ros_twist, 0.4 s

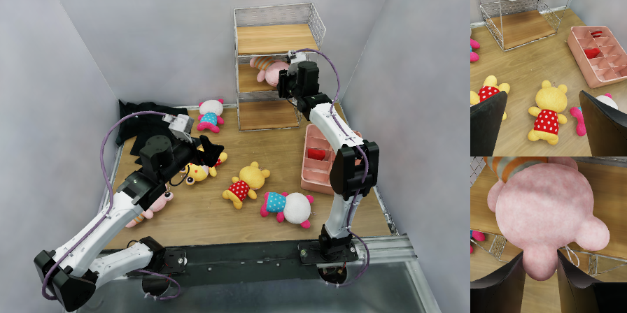R 561 -200 300, 93 22 -28, 23 -97 0, 32. L 271 80 334, 78 -62 -14, -57 -78 27, 82. Camera -192 12 935, 56 -1 -83, -6 -100 -3

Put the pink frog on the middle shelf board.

right_twist: {linear: {x: 0.018, y: 0.001, z: -0.021}, angular: {x: 0.00, y: 0.00, z: -0.03}}
right_gripper: {position: 0.000}
left_twist: {linear: {x: 0.000, y: 0.000, z: 0.000}, angular: {x: 0.00, y: 0.00, z: 0.00}}
left_gripper: {position: 0.082}
